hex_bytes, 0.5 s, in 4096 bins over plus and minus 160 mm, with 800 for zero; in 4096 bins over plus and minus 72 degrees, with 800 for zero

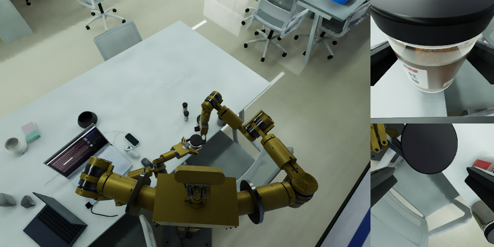R 122 1255 579, 0 100 0, -6 0 100, 91. L 96 1347 581, 65 54 54, 64 0 -77, 83. Camera 1423, 1 88 48, 100 -1 0

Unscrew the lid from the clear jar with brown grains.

8237F18F78008008000007FB7E98037FD7FD8028B1
